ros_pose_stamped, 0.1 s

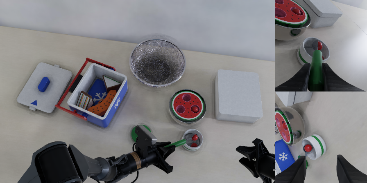R 277 -291 112, 46 57 -68, -56 -41 -72, 40. L 273 -65 87, 56 -74 -37, -60 -67 43, 16. Camera 8 -3 963, 45 7 -89, 16 -99 0
right_pose: {position: {x: 0.2771, y: -0.2907, z: 0.1125}, orientation: {x: -0.834, y: 0.380, z: -0.101, w: 0.386}}
right_gripper: {position: 0.0400}
left_pose: {position: {x: 0.2730, y: -0.0647, z: 0.0867}, orientation: {x: 0.808, y: -0.182, z: 0.426, w: 0.364}}
left_gripper: {position: 0.0159}

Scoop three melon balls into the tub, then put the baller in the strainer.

right_pose: {position: {x: 0.2772, y: -0.2907, z: 0.1127}, orientation: {x: -0.834, y: 0.380, z: -0.102, w: 0.386}}
right_gripper: {position: 0.0402}
left_pose: {position: {x: 0.2749, y: -0.0639, z: 0.0859}, orientation: {x: 0.718, y: -0.413, z: 0.520, w: 0.209}}
left_gripper: {position: 0.0006}
